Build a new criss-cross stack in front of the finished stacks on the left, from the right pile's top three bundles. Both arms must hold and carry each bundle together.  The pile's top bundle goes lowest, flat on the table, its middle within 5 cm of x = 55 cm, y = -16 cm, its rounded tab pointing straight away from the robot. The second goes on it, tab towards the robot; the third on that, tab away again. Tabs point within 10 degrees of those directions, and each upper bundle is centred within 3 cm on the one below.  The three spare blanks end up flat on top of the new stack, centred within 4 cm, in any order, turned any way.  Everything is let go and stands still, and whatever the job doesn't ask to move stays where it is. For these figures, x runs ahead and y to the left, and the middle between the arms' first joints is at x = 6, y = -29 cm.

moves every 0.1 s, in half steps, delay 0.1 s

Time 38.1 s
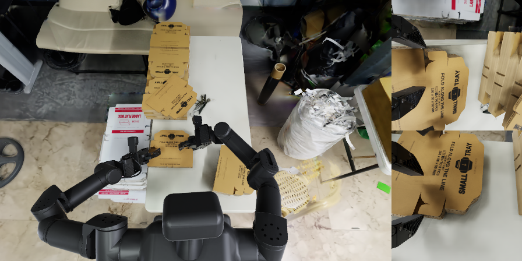C567 R488803350459591502591541512072e566721295 L444801349535574557593467485073e374711255

R502500502500500500500 L500500498
R506502501 L496502499
R509504503 L493504497500500500500e501506492
R509502503 L493504497e501506492
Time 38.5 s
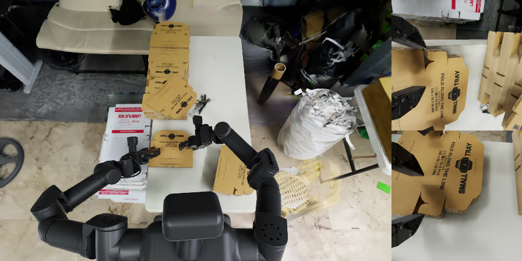C567 R489803350458591502590541512071e566721295 L444801349536574557593467484071e374711255

R509502503500502498514 L498502498
R506502501
R502500500500500500496
R502500500500500500490
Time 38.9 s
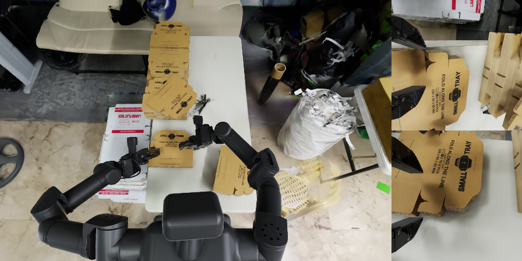C567 R489803350459591503591540512081e567720295 L444801349536574557593467485071e374712254

R502500502500500500490
hold
hold
hold
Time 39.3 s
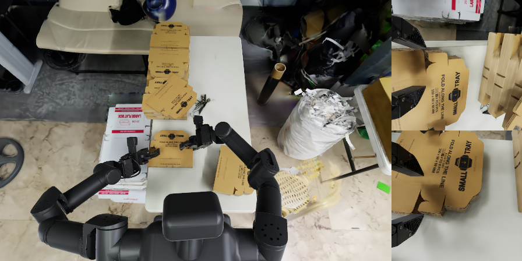C567 R490803351459591502591540512071e568720294 L444801349536574557593467485071e374711254

hold
R510480500 L488480500498498502500
R522460498 L478460500
R543442489500504502500 L510438496502502500500
R559434476500508502500 L547432488
R568452468500510500500 L572444482502506498500
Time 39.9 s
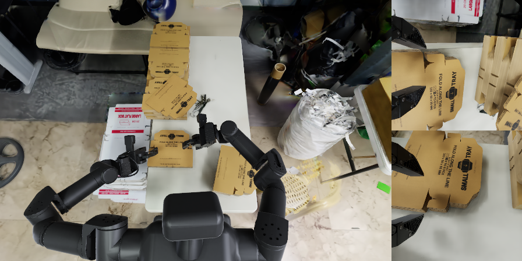C567 R497793348459591504591540509071e577720291 L445792347535575557594468485071e373708254

R561468465500508500500 L570460482502506500500
R557476466500508502500 L570470482
R559476468500508502500 L572470482500506498500
R563476467498508500500 L572470480500506498500
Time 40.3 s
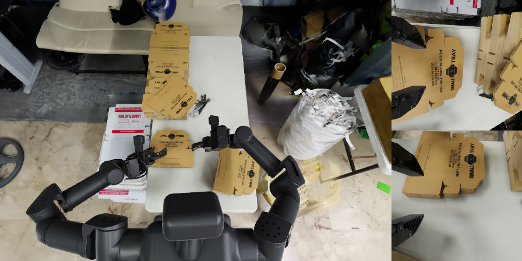C567 R510786342459591506591541504071e591720283 L459785344536575556593468482071e374710256

R559474468498508500500 L568470482500506498500
R560476472500508500500e551496453 L572474480
R562480473500508498500e549494451 L572476482502504500500e527540514
R560482474500510500500 L575478477500506498500e531544515
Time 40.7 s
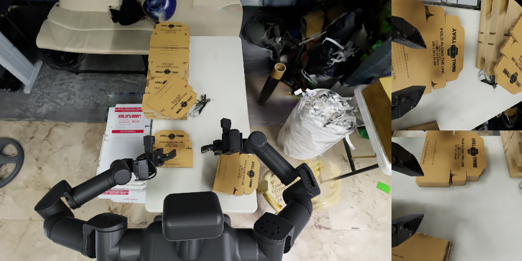C567 R522781337460591508591540499071e602717275 L472780340537575555593468480071e378716259

R563482475500510500500 L574478480500506498500
R564484473498510500500 L572480480
R565486475498508500500 L574482480502506498500
R565490477500508500500 L575488477500506498500
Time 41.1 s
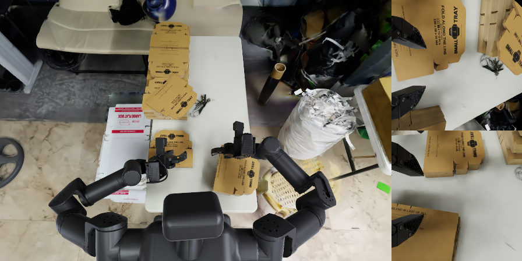C567 R534778332460591511591541493071e612712265 L486777336540574554592468477071e386724263

R567492477500510500500 L572490480500504500500
R567494475500510500500 L576490479500506498500
R567498475498510498500 L574494480500506498500
R568500472498510498500 L572496480
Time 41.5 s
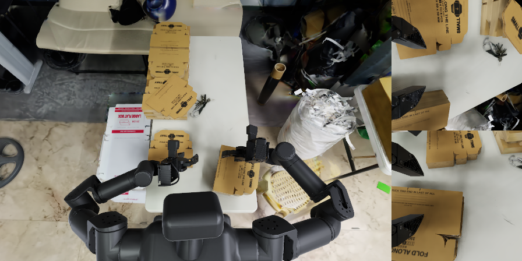C567 R548776328461591514590541487071e620704256 L500775332541574553591467475071e395731267

R566500473500508500500 L571498478500504500500e559540510
R568502470500508498500 L573498478500506500500
R567504466498510498500 L573500478
R567504466498510498500 L571500478500506500500
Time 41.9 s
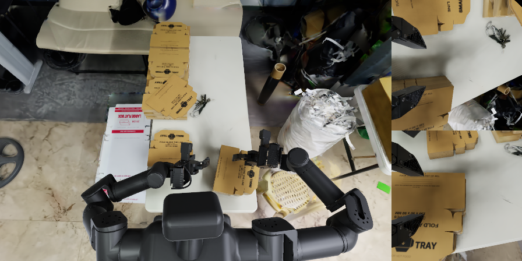C567 R560776323461591516589542481071e625692248 L514775328542575552591468472071e407738270

R569504466499508496500 L571500478
R561504467500508498500 L564500483502504500500
R554504469498508498500 L556500482
R544506472498506498500 L542502487500504500500
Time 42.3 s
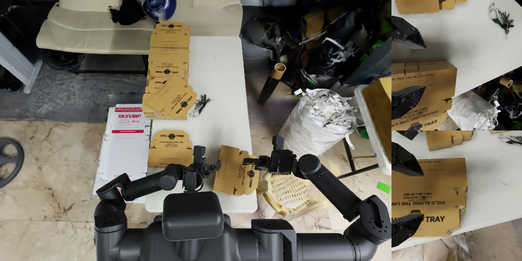C567 R572776318462591519588541476071e627680242 L527775324544574551590468470071e417741272

R524504484 L525500492
R520504486 L520500497
R518502487498502500500 L521500494
R522504488 L523500492
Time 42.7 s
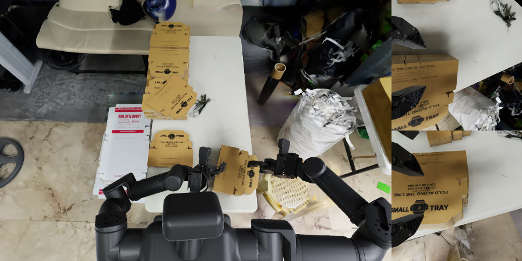C567 R577776315463591519588541475071e628674240 L532775323545574550589468469071e422743273

R518504489 L519500495
R515502491500502500500e498476498 L515500495
R513502492e498476498 L513500496
R512504490498502498500 L512500496500502500500
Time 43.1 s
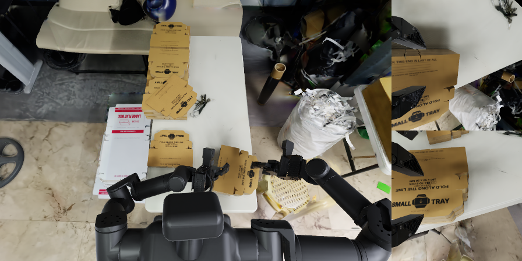C567 R580776314463591520587541473071e627671239 L535775322545574550589468469071e425743274

R511504490 L512500496
R509500494 L512500498
R507502495 L508500497
R503502495
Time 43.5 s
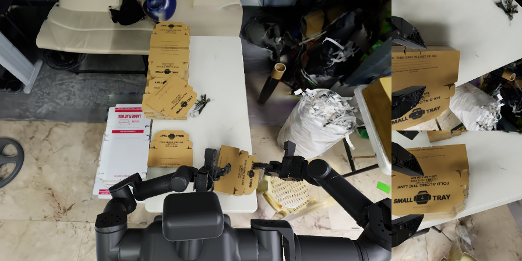C567 R581776313463591519587541473071e627669239 L537775321545574549589467468071e426744274

hold
hold
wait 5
R494520503 L502518500
R491540506 L504534499
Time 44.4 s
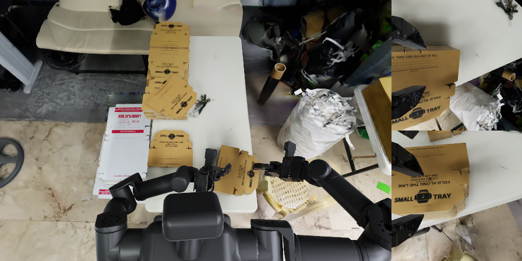C567 R582777313464591519587540472071e627671239 L537776322545574550589467468071e427744273

R487556504 L505554495
R486562502 L507562495
R484550503 L509554494
R482534501 L515538491
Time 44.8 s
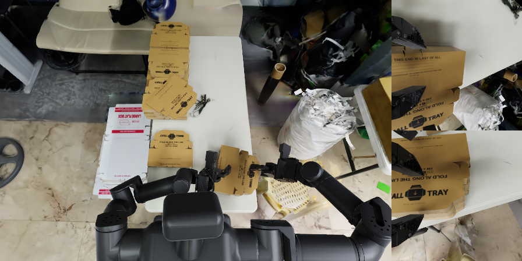C567 R579788314464591519587541472071e628678241 L539786322545574550589468468071e427745271

R478514504500502502500 L520514488500502498500
R472502503501500504500 L524502484499504496500
R466494502501498508500 L526494484497504494500
R458490503502498510500 L533490478497506492500
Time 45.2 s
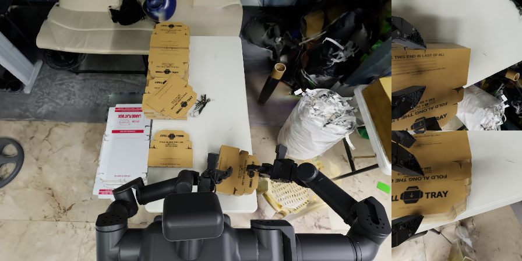C567 R577790314464591519587541472072e628682241 L541788321545574550589468467072e429746271

R460490503502498510500 L531490479497506494500
R454488504502498512500 L534488476497506492500
R448484505502498514500 L538484473496508490500
R448478505502496514507 L538476473496508490500e508494513
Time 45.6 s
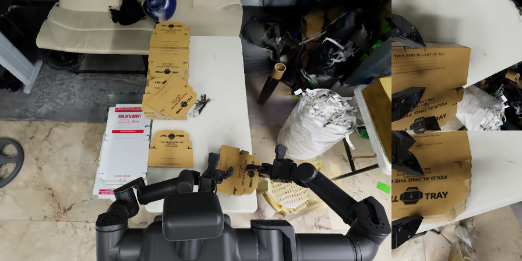C567 R576790314464591520587541472075e628682241 L541788321545574550589468468075e430746271

R450472504502496514500 L536470474496508490500e507492515
R450460504502498514500 L536458476498508490500
R450450506502498514500 L534450476498508490500
R452460506502496514500 L536458474498508488500
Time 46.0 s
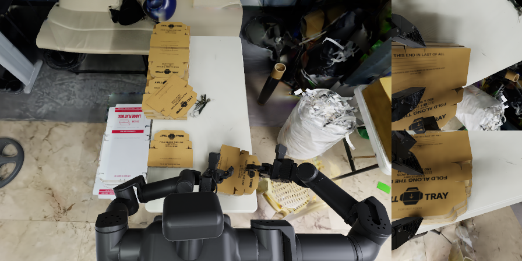C567 R576787314464591519587540472075e628680241 L541785321544574550589468468075e429745273

R453472508502496514500 L536468474498508488500
R452480506502498514500 L536476474496508490500
R453480508502498514500 L536476474496510490500
R452480506502498514500 L536476474496510490500
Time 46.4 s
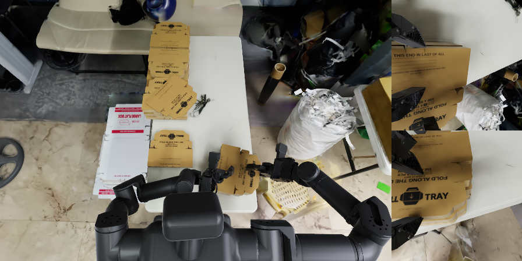C567 R576786314464591519587540472076e628679241 L541784321544574550589468468075e429744273

R452480506502498514500 L536478476498508488500
R452480506502498514500 L536478476498508488500
R452480506502498514500 L536478474496508488500
R452480506502498514500 L536478472496508490500
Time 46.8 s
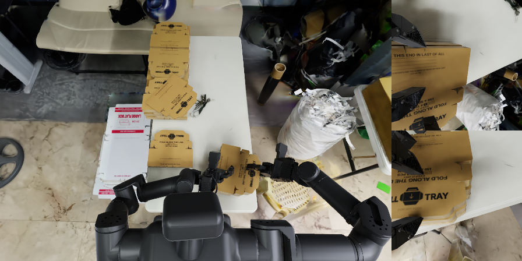C567 R576786314464591519587540472076e628678241 L541784321545574550589468467075e429744274

R452480504502498514500 L536478474496508490500
R452480502502504514500 L536478476496514488500
R453480498502512514500 L541478477496520487500
R452482490502520514500 L542478483496526487500
R451482484502524514500 L544478484496532487500
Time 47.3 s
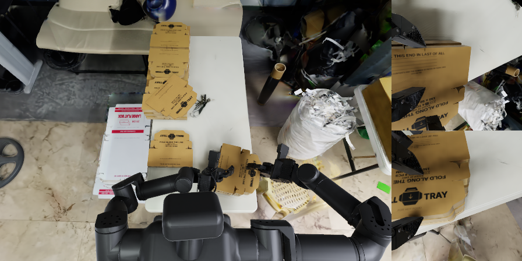C567 R577785314467591524584540464076e628675240 L542784322549574546586467461075e428742276

R446482481502526514500 L544476486496534487500
R446482483502528514500 L546476486494536487500
R444482483504528513500 L548476484493536485500
R445482487506528513500 L550476482493536485500
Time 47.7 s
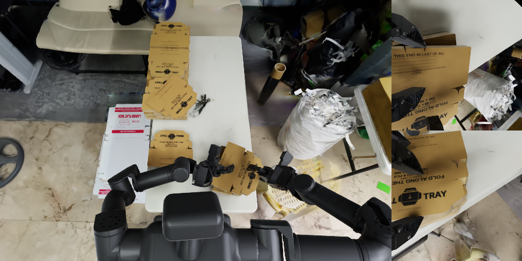C567 R577785311474591532573540445076e627668238 L545784326559573535576465445076e426737283

R445482489506528513500 L551476475491538485500
R448480494506528511500 L552476473492538487500
R451484500508522509500 L553480467492534487500
R452486504510518509500 L555484462490532488500
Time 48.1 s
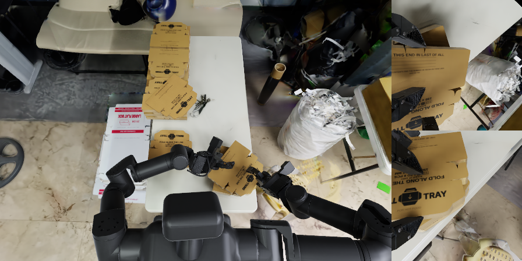C567 R575785306481591538558541430076e627667237 L548784329567571523563462433076e427730290

R454494506508514509500 L546492462490526489500
R459496509508510509500 L543494464492522491500
R469498509507504507500 L533496466493514493500
R477498508505498505500 L524494472495508495500
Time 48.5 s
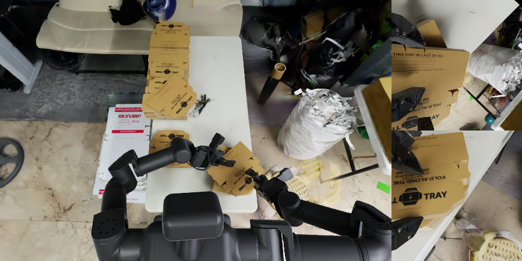C567 R573788303485591539550541424076e627671237 L550786331569571515557460428076e429727293

R485500509505496503500 L517496479497506494500
R491500508502498502500 L512498486497504494500
R493500505 L509500490497502496500
R495498507 L507498493e499492508
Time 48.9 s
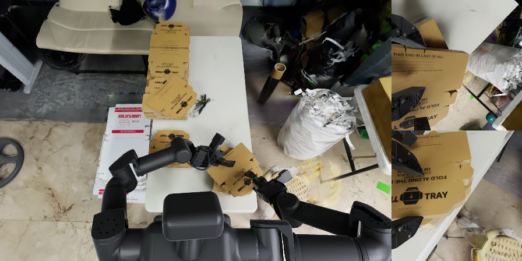C567 R572789302484591538550540424073e628672237 L550787331570570515556460427073e429727294

R497500505502500502500 L505498495e499490508
R501500504 L501500496498500500500
R502500500 L498502500
R504502497500500498500 L496502503
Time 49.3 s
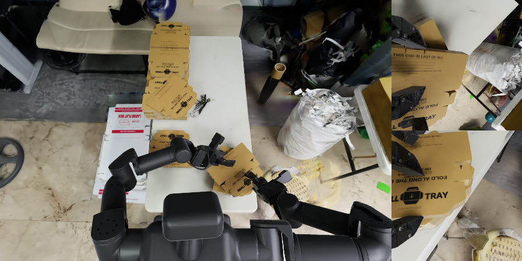C567 R572790302483591539550542424072e628672237 L550787331570570515556460428071e429726295

R507504495 L495504507
R501502496 L495504505
L496502503
hold
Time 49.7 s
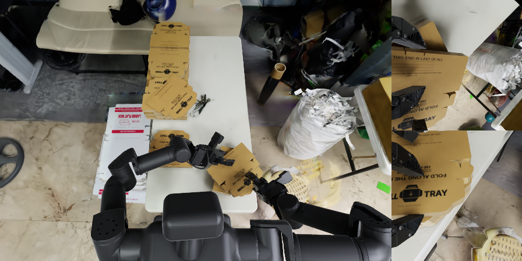C567 R573790301484591538550541424071e627670237 L549787332570570515556459428071e429725295

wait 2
R509478492 L495478507500500502500
R516454485 L488456514
R522446498502486498500 L482442511498492500500
R520448513501472496500 L475448498494486501500
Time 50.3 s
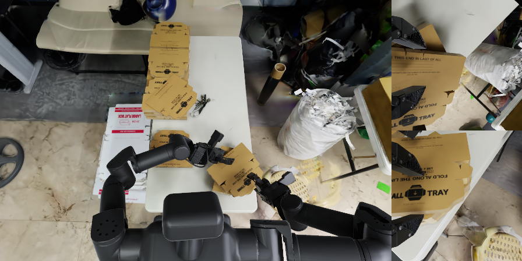C567 R574783299482591537553540426071e626662236 L546781334568571516558460429071e427724295

R527462526505466493500 L477464484492486501500
R528474532507466493500 L476478480490486502500
R525484530507464495500 L478486477490484502500
R522486533507464495500 L478488477490484502500
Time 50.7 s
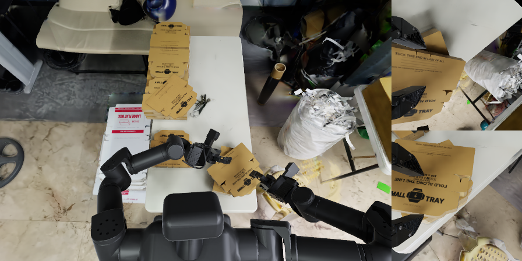C567 R578778303476591535572541443071e624653235 L541776331565574519567457439071e422725293

R521492531505464495500 L480494467490484500500
R517492532508464497500 L478498465490484500500
R514494534508464497500 L477506449488484500500
R512498535506464497500 L478510443488484500500
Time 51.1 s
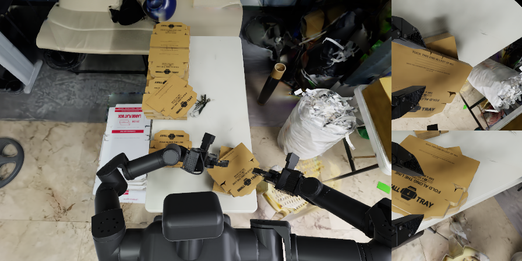C567 R582776308470590531585540466071e624655237 L536775324562576522574454450071e418729288

R508498537508464499500 L484508442488484498500
R506498537508464499500 L487504449488484498500
R504498536508464499500 L493500457488484498500
R500498538508464499500 L495498460489484498500
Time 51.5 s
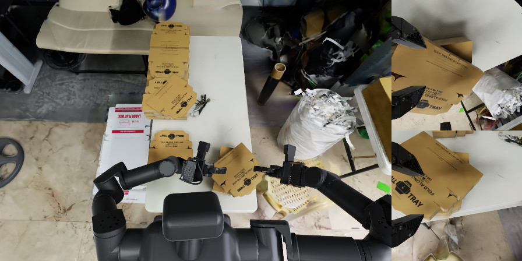C567 R583776314464590526592539493071e626662239 L533776314559577523579451463071e414735280

R498498537508464501500 L498498462489484498500e503532459
R494496539509464503500 L499498460489484498500e505532457
R494496539509466503500 L503496459487484496500
R491494540509466503500 L505496459487484496500
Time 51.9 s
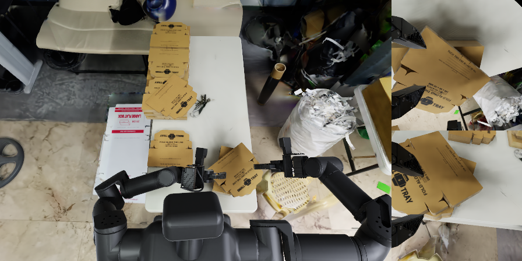C567 R583777320458589519590538519071e627676243 L533776307557579524582448476071e415740273

R487494541509464505500 L508498462489484498500
R479490546509466507500e484606527 L511498460489484496500
R482488536507482505500e487558520 L509498470493490497500
R483488529507484503500 L508500474493492497500
